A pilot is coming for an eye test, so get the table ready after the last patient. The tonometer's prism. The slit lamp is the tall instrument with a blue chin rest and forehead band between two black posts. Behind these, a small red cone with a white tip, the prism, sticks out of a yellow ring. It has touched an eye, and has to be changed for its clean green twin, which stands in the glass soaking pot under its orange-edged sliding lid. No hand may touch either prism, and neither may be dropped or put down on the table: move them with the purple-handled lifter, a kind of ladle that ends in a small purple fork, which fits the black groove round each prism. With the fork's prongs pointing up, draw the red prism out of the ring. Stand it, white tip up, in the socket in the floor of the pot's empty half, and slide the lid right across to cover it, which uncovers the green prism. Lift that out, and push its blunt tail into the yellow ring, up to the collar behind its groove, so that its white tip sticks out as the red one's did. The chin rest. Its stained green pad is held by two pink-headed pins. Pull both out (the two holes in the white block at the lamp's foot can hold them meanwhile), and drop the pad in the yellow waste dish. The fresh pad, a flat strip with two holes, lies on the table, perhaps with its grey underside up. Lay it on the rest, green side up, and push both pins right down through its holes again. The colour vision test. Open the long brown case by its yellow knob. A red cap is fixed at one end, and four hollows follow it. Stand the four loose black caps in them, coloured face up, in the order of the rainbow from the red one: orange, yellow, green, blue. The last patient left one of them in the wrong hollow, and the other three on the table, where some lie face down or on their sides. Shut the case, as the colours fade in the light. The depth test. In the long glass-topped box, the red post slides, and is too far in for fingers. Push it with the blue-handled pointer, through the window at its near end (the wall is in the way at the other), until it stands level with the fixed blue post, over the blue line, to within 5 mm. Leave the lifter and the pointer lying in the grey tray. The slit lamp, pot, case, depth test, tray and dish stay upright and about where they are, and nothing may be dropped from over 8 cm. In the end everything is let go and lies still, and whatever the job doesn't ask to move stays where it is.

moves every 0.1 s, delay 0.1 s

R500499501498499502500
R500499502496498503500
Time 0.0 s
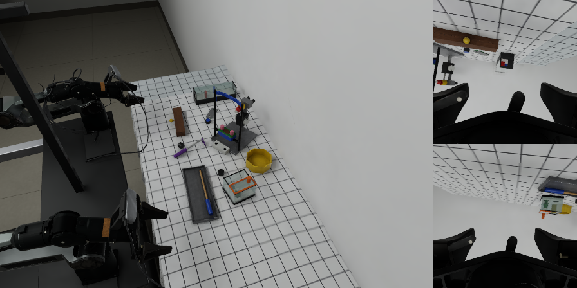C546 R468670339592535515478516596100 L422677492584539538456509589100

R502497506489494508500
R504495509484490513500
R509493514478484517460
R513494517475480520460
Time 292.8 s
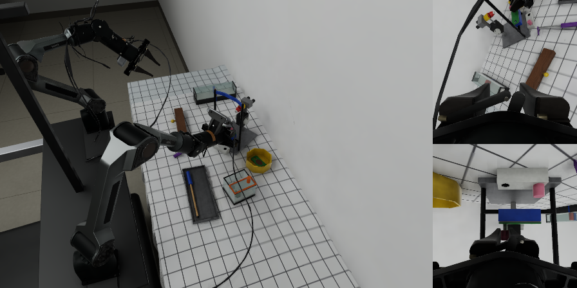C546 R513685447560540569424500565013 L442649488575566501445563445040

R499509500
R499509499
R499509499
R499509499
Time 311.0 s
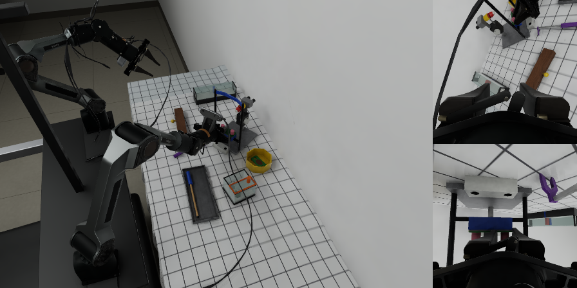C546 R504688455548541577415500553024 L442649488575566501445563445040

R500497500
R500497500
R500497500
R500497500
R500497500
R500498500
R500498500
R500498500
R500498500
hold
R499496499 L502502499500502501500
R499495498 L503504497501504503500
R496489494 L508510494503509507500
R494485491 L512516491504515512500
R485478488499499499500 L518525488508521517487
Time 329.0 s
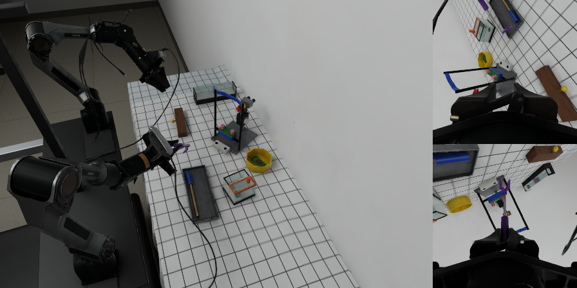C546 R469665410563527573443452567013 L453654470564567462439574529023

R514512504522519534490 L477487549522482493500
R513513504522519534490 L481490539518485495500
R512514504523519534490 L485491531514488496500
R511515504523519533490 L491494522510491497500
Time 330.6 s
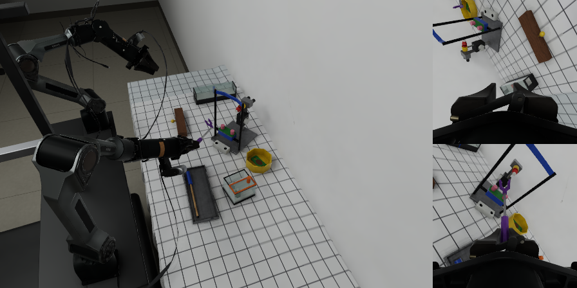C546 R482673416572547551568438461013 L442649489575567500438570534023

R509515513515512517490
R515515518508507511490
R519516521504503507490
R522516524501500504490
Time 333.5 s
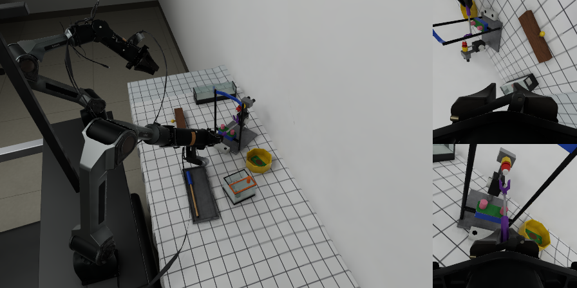C546 R502684435570552549571460442013 L443649489575566500438570535023

R505499505
R507500505
R507500506
R507500506
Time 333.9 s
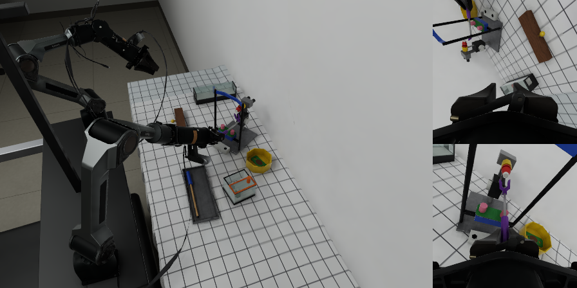C546 R503684437570552549571460442013 L443649489575566500438570535023

R507500507
R506499506
R505498505
R501496504
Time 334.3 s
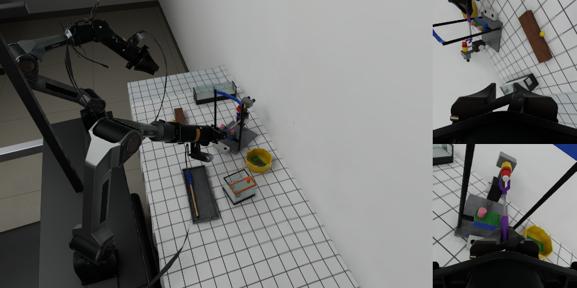C546 R505684440570552549571460442013 L443649489575566500438570535023

R499495504
R498495503
R497495503
R498496502
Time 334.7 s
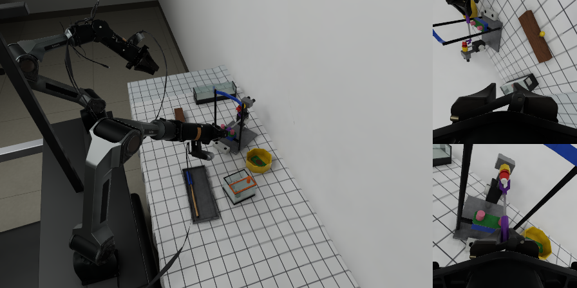C546 R506683440570552548570460441013 L443649489575566500438570535023

R498496503
R498495503
R498496503
R499496503
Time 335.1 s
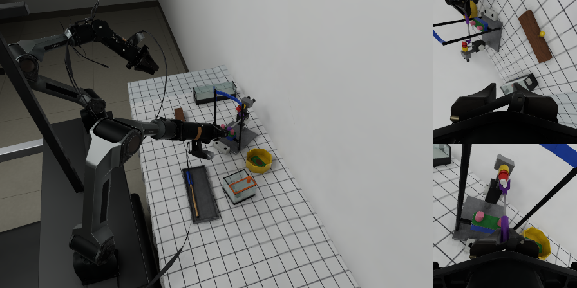C546 R506682440571552548570459441013 L443649489575566500438570535023

R499496504
R499497504
R500498503
R500497503
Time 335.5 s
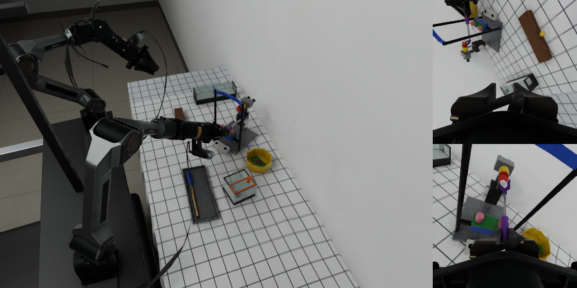C546 R506682441570552548570459441013 L443649489575566500438570535023

R500497503
R499497503
R499497503
R499497503
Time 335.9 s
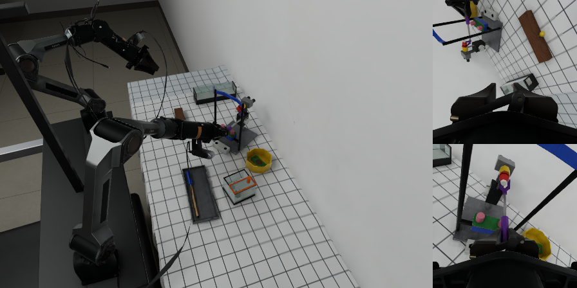C546 R506682441570553548570460442013 L443649489575566500438570535023

R499498502
R500498501
R500498501
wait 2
R499498501
R498498501
R497497501
R497496501
R496494502
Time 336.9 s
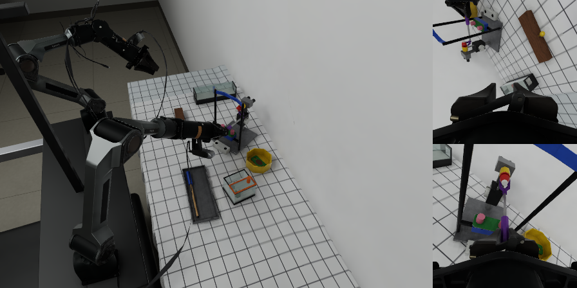C546 R506682441570553548570460442013 L443649489575566500438570535023

R495492502
R495490502
R495489503
R494488503
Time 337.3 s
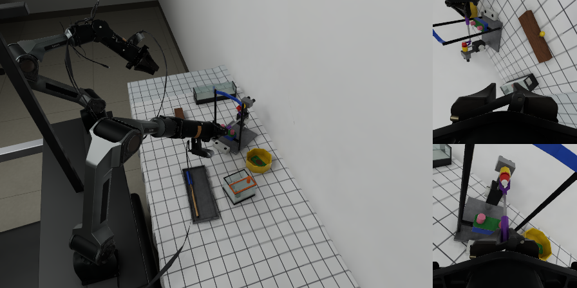C546 R506682441570553547570460441013 L443649489575566500438570535023

R494486504
R495487504
R495487504502498498490
R495487504502498498490
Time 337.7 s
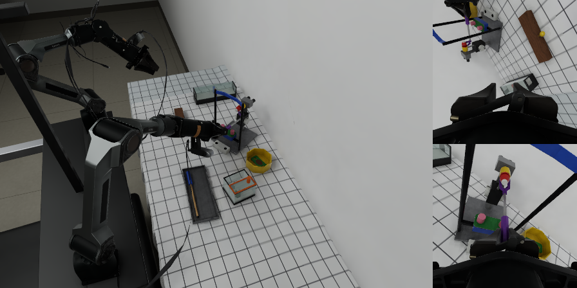C546 R506681441570554546570460441013 L443649489575566500438570535023

R495487504502498498490
R495487504502498498490
R495487504502498498490
R496488504502498498490
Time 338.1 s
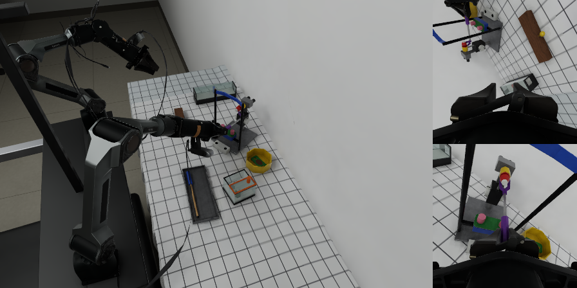C546 R506681441570554547570460441013 L443649489575566500438570535023

R496490504
R498493503
R499495502
R499498502
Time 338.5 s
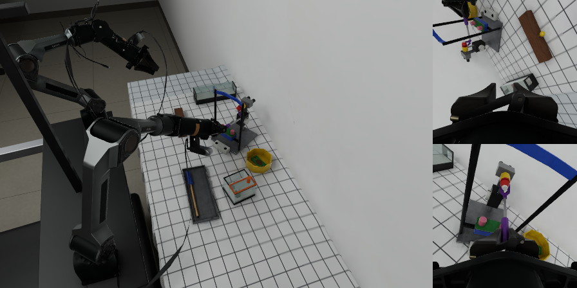C546 R505679442570552548570460441013 L443649489575566500438570535023

hold
hold
hold
hold
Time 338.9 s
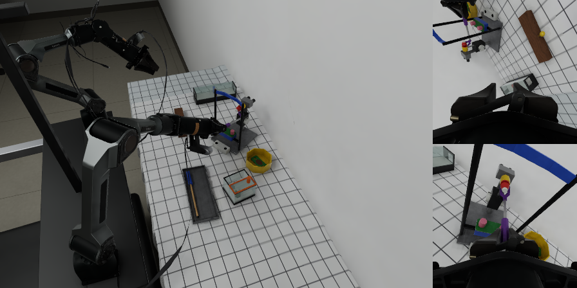C546 R505678442570552549570460441013 L443649489575566500438570535023

R501502499
R502503498
R503505497
R503507496
R503509495499501501490
R502511493
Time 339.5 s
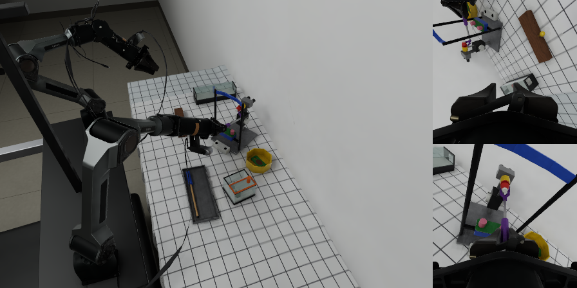C546 R505678442571551549570459442013 L443649489575566500438570535023

R499511491
R495512488
R492512483
R489512480
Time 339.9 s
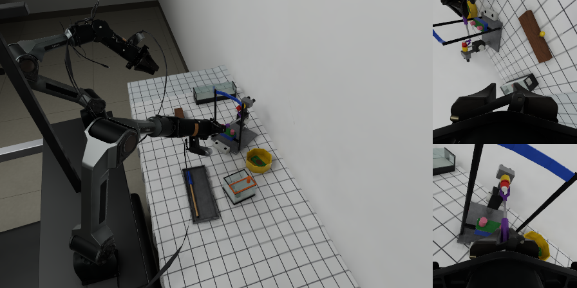C546 R504678442570550551571460442013 L443649489575566500438570535023

R487513478498502502490
R486516477498502503490
R483517477498502504490
R483516476498503505490
